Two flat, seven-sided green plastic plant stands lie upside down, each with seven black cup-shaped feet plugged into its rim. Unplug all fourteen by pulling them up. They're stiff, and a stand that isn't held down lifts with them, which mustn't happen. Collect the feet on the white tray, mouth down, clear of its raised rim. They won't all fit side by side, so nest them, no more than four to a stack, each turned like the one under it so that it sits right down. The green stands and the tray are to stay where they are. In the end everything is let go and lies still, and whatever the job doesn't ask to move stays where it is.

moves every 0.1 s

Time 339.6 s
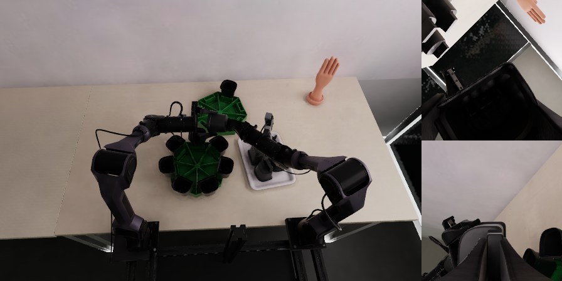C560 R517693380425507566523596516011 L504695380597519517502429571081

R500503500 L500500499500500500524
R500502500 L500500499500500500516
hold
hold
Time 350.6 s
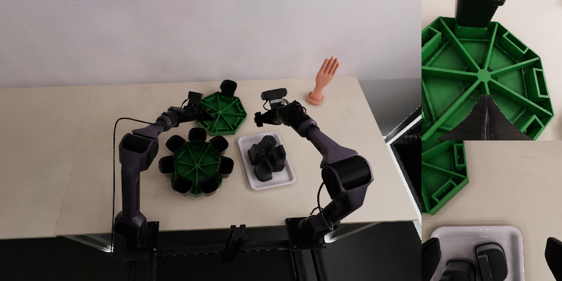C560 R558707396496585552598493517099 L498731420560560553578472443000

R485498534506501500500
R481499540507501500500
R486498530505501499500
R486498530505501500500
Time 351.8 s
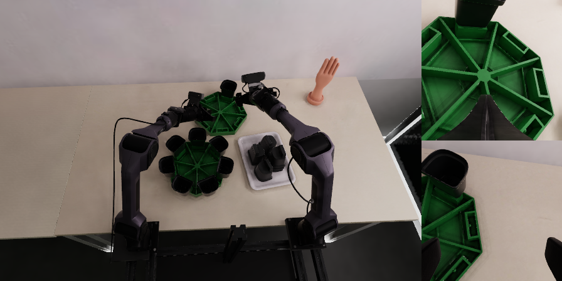C560 R543712426499574567599490512099 L498731420560560553578472443000

R483498532509501502500
R479498539511502503500
R485497528508501502500
R484498527509501503500
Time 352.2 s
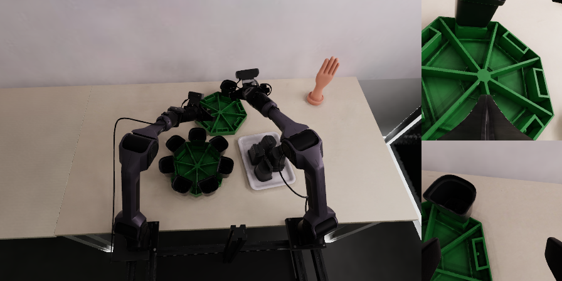C560 R538713436499568573599491510099 L498731420560560553578472443000

R481498531510501504500
R477498537512501505500
R484498526509501503500
R482500523509500503500
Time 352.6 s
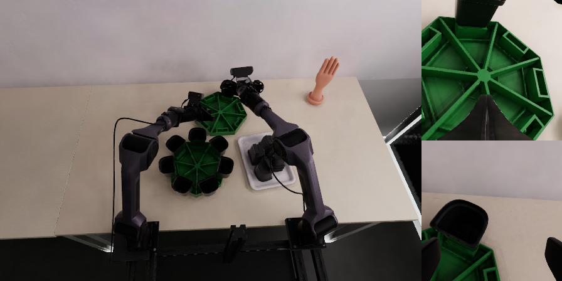C560 R532716446498561579600494508099 L498731420560560553578472443000

R481501523509500503500
R480501524510500504500
R482501520509500504500
R486499515507500503500
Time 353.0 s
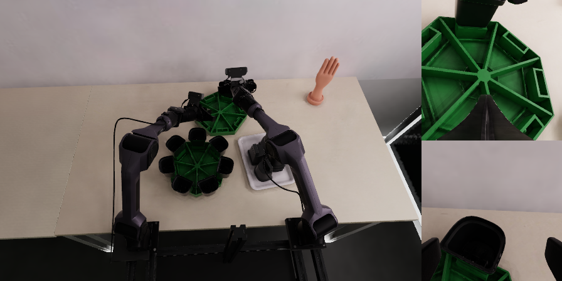C560 R526719453496554584600497507099 L498731420560560553578472443000

R489498512506499502500
R490497509505499502500
R491497507504499502500
R493497506504500502500
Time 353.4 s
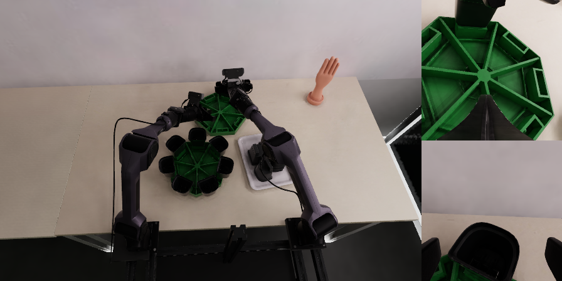C560 R523721455494551586600498508099 L498731420560560553578472443000

R493497506504500501500
R493497506504500501500
R493497506504499501500
R495496504503499501500
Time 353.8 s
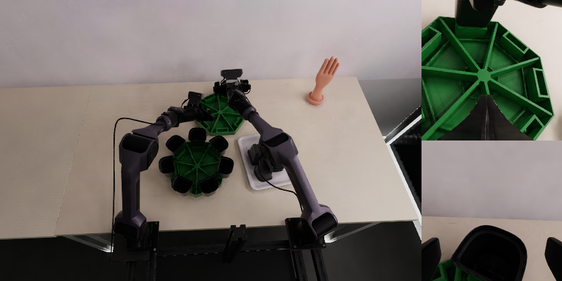C560 R521722457493548587600499508099 L498731420560560553578472443000

R497494502
R498493502
R499492502
R500492502
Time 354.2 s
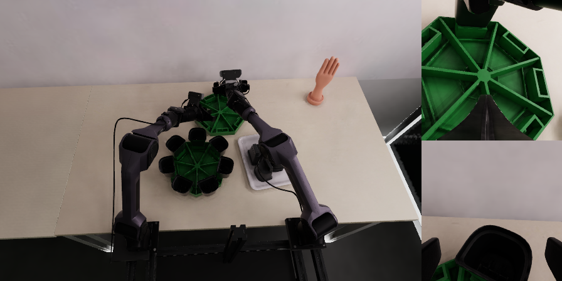C560 R520722457493548588600499509099 L498731420560560553578472443000

R500493501
R500494501
R500495501
R500495501
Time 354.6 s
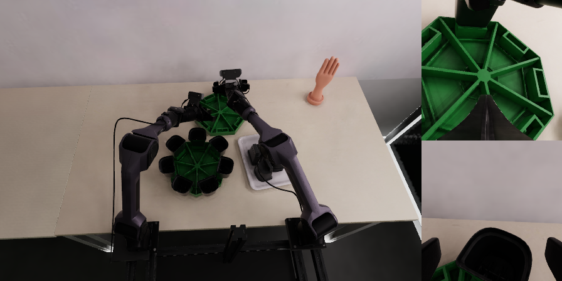C560 R520721457492547588600499509099 L498731420560560553578472443000

R500496500
hold
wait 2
R501505500 L504503504
R501510501 L507506507
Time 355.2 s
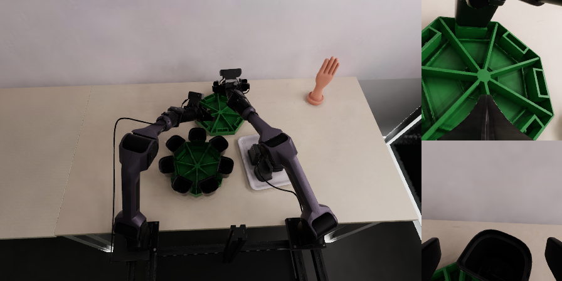C560 R520721457492546588600499509099 L499732420560560553578472443000

R501519501 L515513514
R501527501 L521520519
R501532501 L522522520
R501533500 L520522518
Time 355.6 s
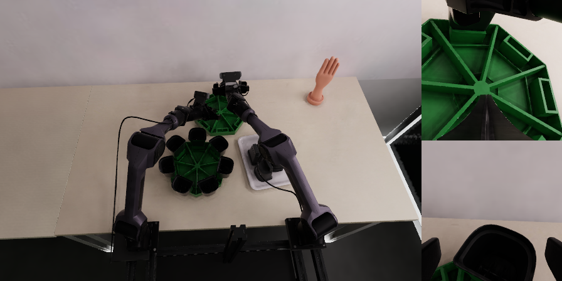C560 R520726458492545589600500509099 L505737425561559553577472443000

R501528500 L516518516
R501522500 L513515514
R501516499 L510512512
R501512499 L509510510
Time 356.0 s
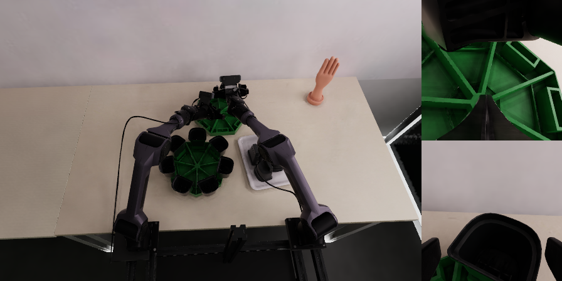C560 R520730458492545589600500509099 L509742429561559553577471443000

R501510499 L506513507
R501509499 L504517504500501500500
R501509499 L502521501
R501509499 L502521499499501500500
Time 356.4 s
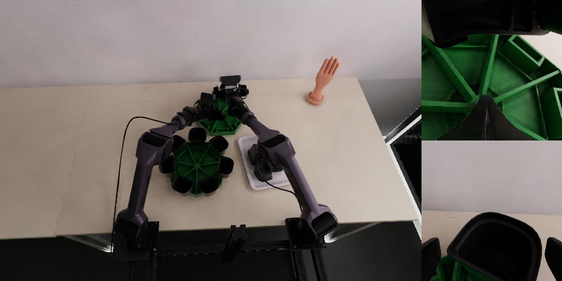C560 R520731458492545589600500509099 L511745430561559553577471443000

R501509499499501500487 L498516497497500502500
R501507499499501500487 L495514494495500503500
R500503500499501500468 L495514494495500503500
R500501500500500500474 L496514495496500503500
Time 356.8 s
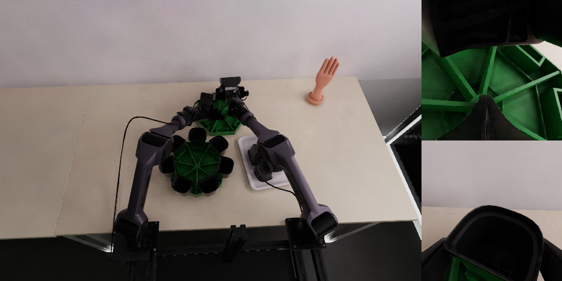C560 R520733458493546588600500508080 L511745430561560552577470444000

R500499500500500500481 L497514496497500503500
R500499500500500500481 L497515496498501502500
R500500500500500500481 L498514496498501502500
L498515496498501503500
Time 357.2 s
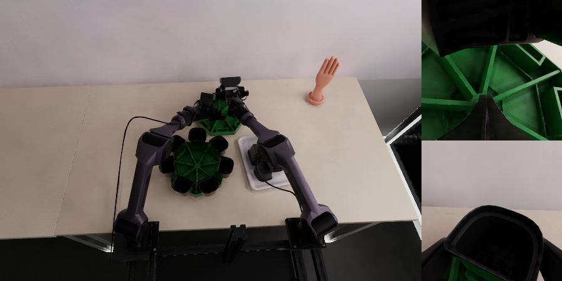C560 R520733458493546588600500508080 L510745430561560552577471444000

L498514497497500502500
L498528494496501503500
L499542491495502503500
L499553489493502504500
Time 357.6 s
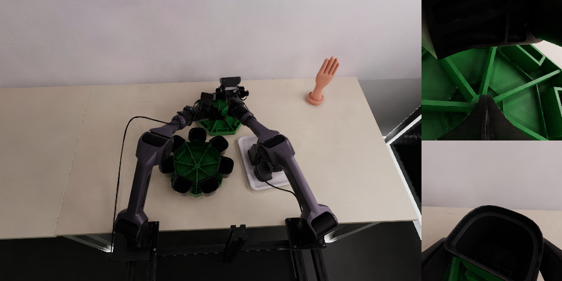C560 R520733458493546588600500508080 L511745430561560552577472443000

R498486501502500501490 L499551488493502504500
R497476503504500502490 L497549487492501504500
R497474503504500502490 L496549485492501504500
R497475503504500502490 L496549485491501504500
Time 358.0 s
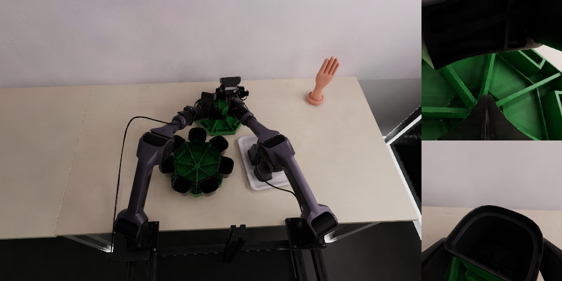C560 R520733458493546588600500508080 L511745431561559553576472442000

R497476503504500502490 L496549485491501504500
R498476503504500502490 L496549485491501504500
R498476503504500502490 L495549484491501505500
R498468502506500503490 L495549484491501505500
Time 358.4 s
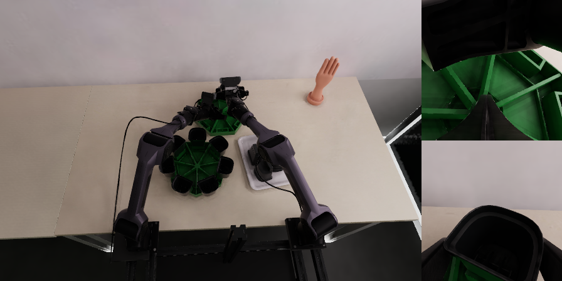C560 R520733458493546588600500508080 L512745431562559553576472442000

R498462502507499503490 L495549484491501505500
R498460501507499503490 L495549484491501505500
R497460502507499503490 L495549485491500505500
R496458502508498503490 L495549485491500505500
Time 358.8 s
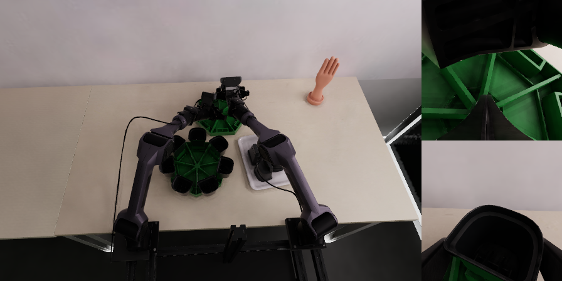C560 R521732457493546589600500508080 L512745431562559553576471442000

R495457502508498503490 L495549484491501505500
R495455501508498503490 L495549483491501505500
R495453502508498503490 L495549484491501505500
R495452502509497503490 L495549484491501505500
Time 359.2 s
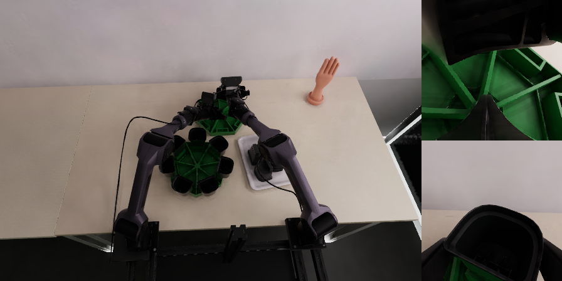C560 R521730457493545589600500508079 L512745431562558553576471442000

R494451502509497503490 L496548484491501505500
R494453502508497503490 L495549484491501505500
R497472501505498502490 L495549484491501505500
R500492501 L495549483491501505500
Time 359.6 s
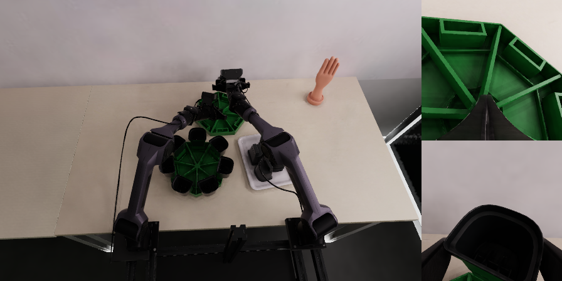C560 R519716458490537592599503510079 L512745431562559553576471442000

R500499500 L495549483491501505500
L495549484491501505500
L496548484492501505500
L495548484492501505500
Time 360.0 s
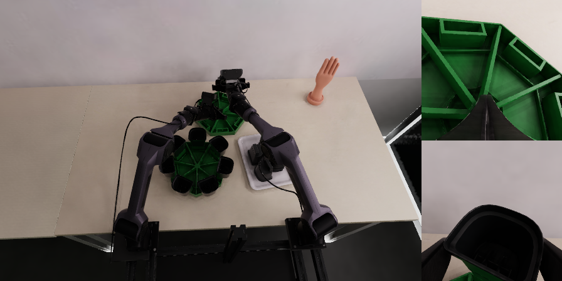C560 R519717457489537592599502511079 L512745431562559553576471442000

L495548484491501505500
R502499501 L495547484491501504500
R502498501 L496547484491501504500
R502498501 L495548484491501505500
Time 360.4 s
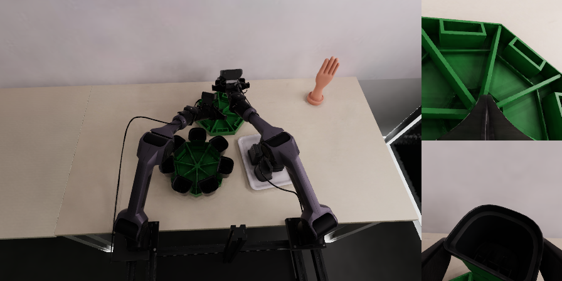C560 R519717457489537592599502511079 L512745431562559553576471442000

R502499501 L495547485491501504500
L495548485491501505500
L495549484491501505500
L494549484491501505500
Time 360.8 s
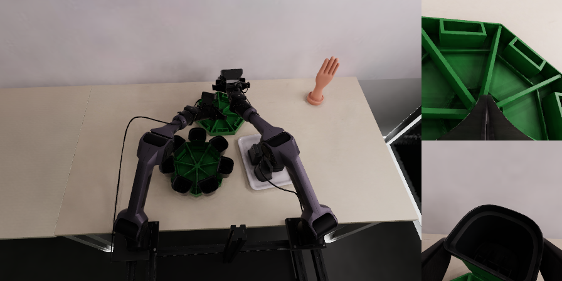C560 R519716458489537592599502511079 L512745431562559553576471442000

L494549484491501505500
L495549484492501505500
L494548485492501505500
R499496499 L495536488493500504500
R499491499 L496523491495500502500
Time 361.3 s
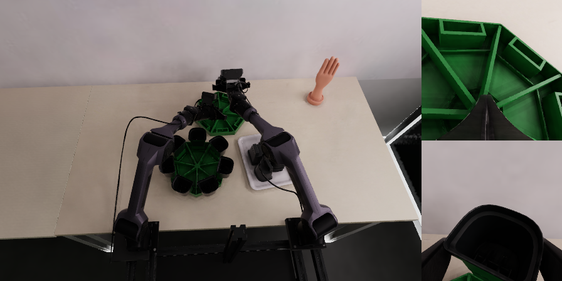C560 R519716458489537592599503511079 L512745431562559553576472442000

R499487499 L496512493496499501500
R499484499 L496502496498499501500
R496471496499498501490 L496486498499499500500
R493460493499497502490 L496470500501499500500
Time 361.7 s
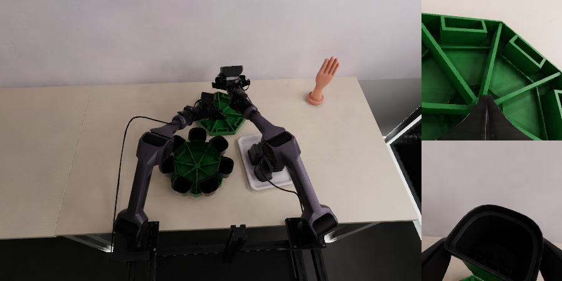C560 R518711457487537592599503513079 L511745430561560552577471443000

R487451488498493504490 L488458492496498496500
R482447485498491505490 L480446486491496491500
R475449480499487508490 L474440478487495487540
R471452477499485509490 L467441474485494485540
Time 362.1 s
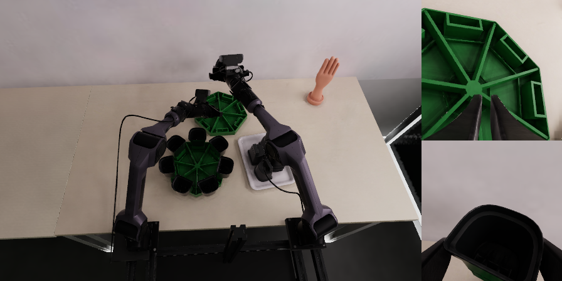C560 R513696453477538590597510521079 L507736425562562547577462449011

R470463476499486512490 L469448472485495487540
R471472478499488513490 L473455471487496488531
R474480480499490513490 L478460474489496490517
R477490482499493514490 L479462474489496490506
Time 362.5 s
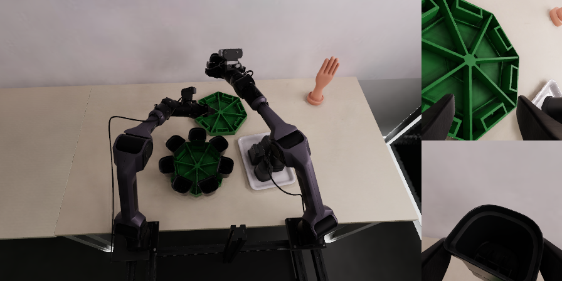C560 R506684446460534585591525533079 L496724414567563539574443464061

R478496483498495515490 L479462473489495490500
R480499484498497516490 L480463473490496491500
R483503484497498516490 L479463472490495491500
R485506484497500517490 L479463470490494491500
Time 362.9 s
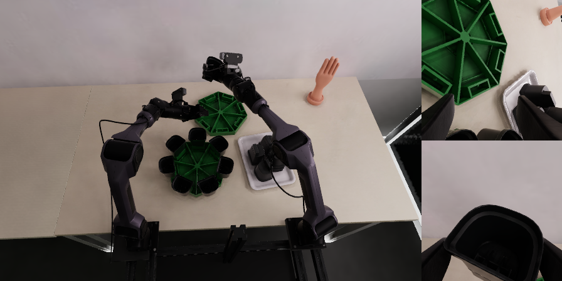C560 R501685442453531583585541533079 L489716404571562533570432478062

R487506486497501516490 L480465471491494492500
R488508485496502516490 L481465471491493491500
R489508484495502517490 L481465469491493491500
R490508484496502517490 L483468471491493492500
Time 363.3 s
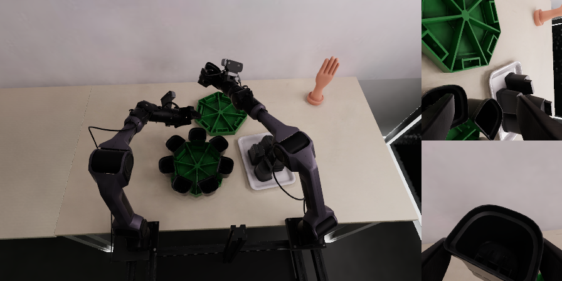C560 R499689437451527583578556527079 L483709394573561531566425493062

R491508483496503518490 L483468470491492491500
R491508481496503519490 L483468468491491491500
R492506483497503516490 L486471473493492492500
R492506479496503518490 L487469472492490491500
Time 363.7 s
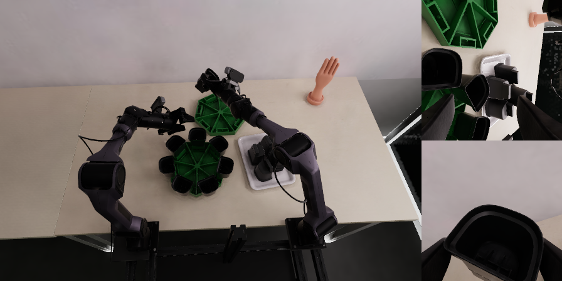C560 R498692432451523584568570521079 L477703384575559530559420509062

R493506475495503520490 L487468470492488489500
R494503480497502516490 L490473478495491491500
R494502478497502518490 L493473481495490490500
R495502474497503520490 L494470481495488488500
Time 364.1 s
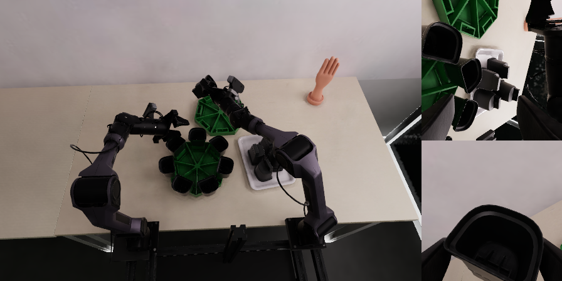C560 R497695425450518585555582515079 L474698376576556533551417523062

R498501469496503523490 L496467484495485486500
R500501467496504525490 L500465490496483484500
R503499465496504525490 L508465506499484483500
R506497464497504525490 L514465520501483482500
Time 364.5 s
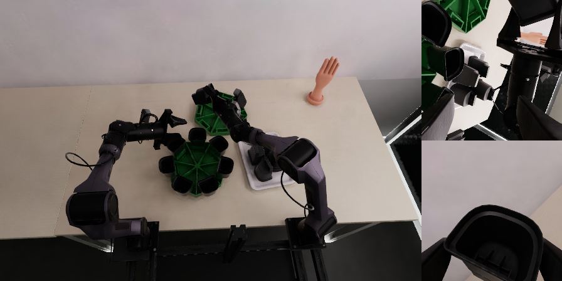C560 R498696415451510587533594508079 L474691373577548542534413537062

R510495467498504523490 L521470531503487485500
R512494470499504521490 L526476534503490487500
R512494475499504518490 L525481533504493490500
R517494476500506516490 L525483531504495492500
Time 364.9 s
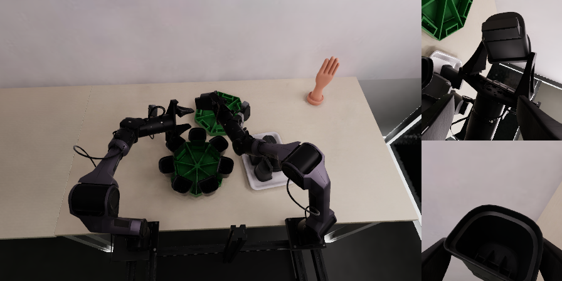C560 R502694405454501589512599505079 L482689382577540550519411541062

R519495478500506515490 L523485527505497494500
R520496480500507513490 L521486523505498495500
R516497484500506511490 L517486519505499496500
R514497487501505507490 L513486515505499497500
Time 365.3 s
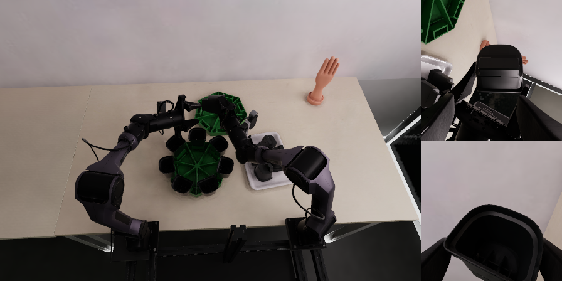C560 R509692400461496592499600504079 L488690388578537551516411542062

R512498490501504505490 L510485512505499497500
R510499492501504504490 L508484510505499498500
R509499493501503503490 L507484509505499498500
R508500494501503503490 L507484508505499498500
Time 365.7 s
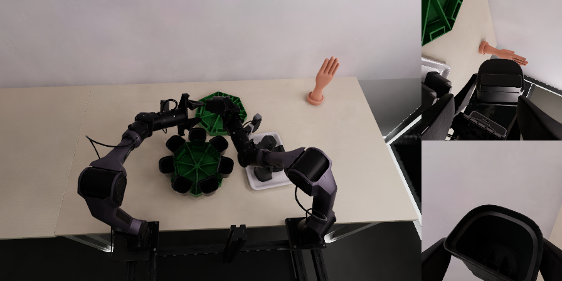C560 R512691398465494593496600505079 L491691390577537551516410542062

R508500494501503502490 L507484508505499497500
R508500494500503502490 L507484508505499497500
R506500494500502502490 L505483507505499498500
R503501495 L503483506504500498500
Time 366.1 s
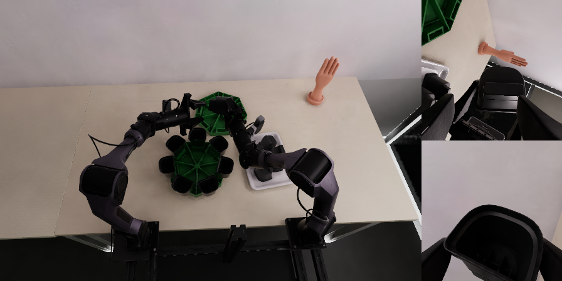C560 R515691397467493594494600505079 L492691391577537552515410541062

R500501496 L502482505504500498500
R499501497 L502483504504500498500
R499501497 L502484502504500498500
R499502497 L501484502504500498500
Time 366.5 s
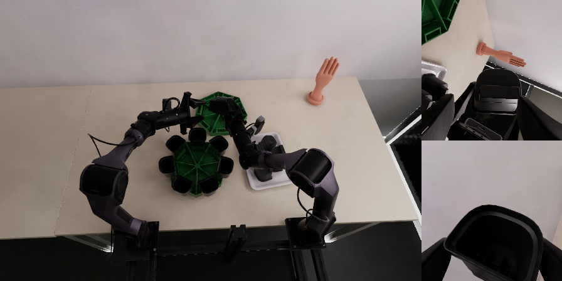C560 R515691396468492594493600506079 L492690392577536552515410541062

R499501498 L501486502504500498500
R500501499 L501488501503500499500
L501491500
L501494499
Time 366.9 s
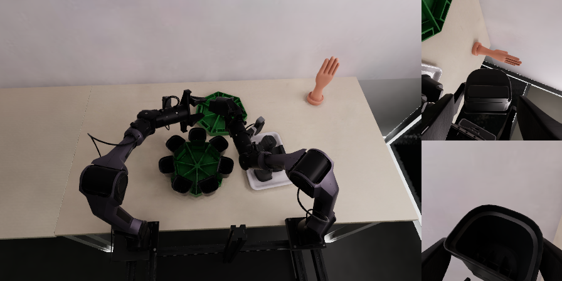C560 R515691396468492594493600506079 L493687393578534553514409538062

L500498499
hold
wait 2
L503501502500498500500
L507502505500497501500
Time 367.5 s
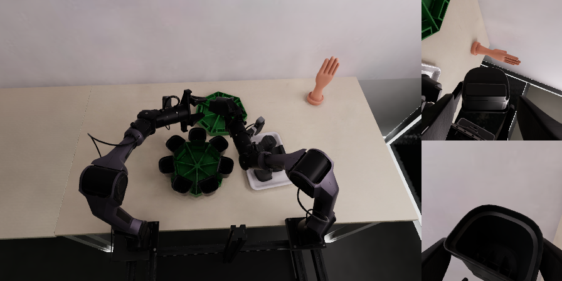C560 R515691396468492594493600506079 L493687393577534554514408538062

L511504509500496501500
L513506512499495502500
L513508514499496501500
L512510514499497501500
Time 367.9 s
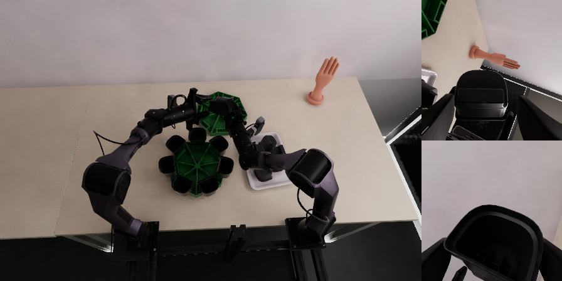C560 R515691396468492594493600506079 L498687395575534556513408538062

L508509511499499501495
L505508508500499501495
L503506506500499501468
L501505504500499501470
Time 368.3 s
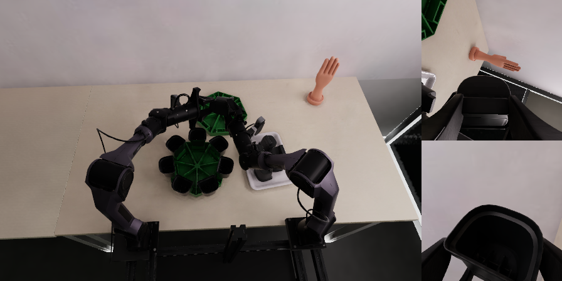C560 R515691396468491595492600506079 L500689397575535556513409539042

L500505504500499501484
R498502500 L499503504500499501489
R498502500 L499503504500499501489
R498502500 L499503504500499501489
R498502500 L499503504
R498502500 L499503503
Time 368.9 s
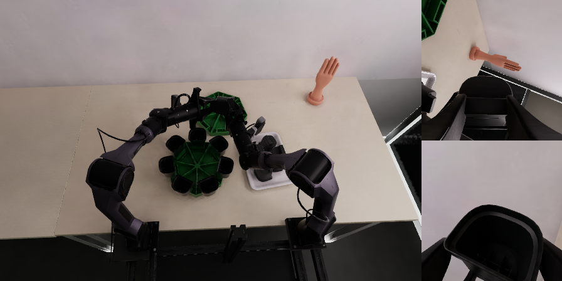C560 R516691396469491595492599506079 L500689397575535556513409539039

R498502499500500499521 L499502502
R498501499500500499521 L499501502
R498500499500500499515
L501499498
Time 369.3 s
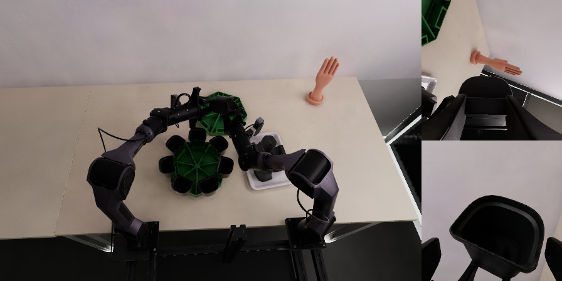C560 R514691395467492594493600506099 L500690398574536558514409539039

R503499502 L501498497
R503499502 L501499497
R502499502 L501499498
R511500501 L493498498
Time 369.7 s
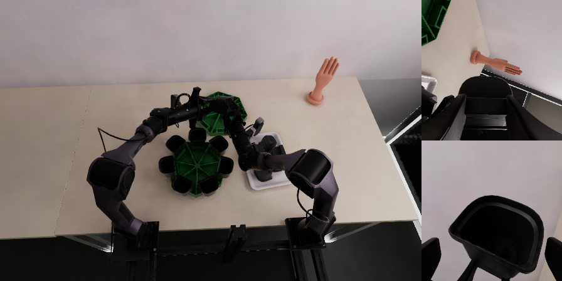C560 R514691395468492594494600506099 L500690398574535557514409539039

R519501500 L484498499
R530507494499498499500 L481497500502504503490
R536508488498495498500 L481498501504507506490
R532506487499494498500 L486498500504508506490
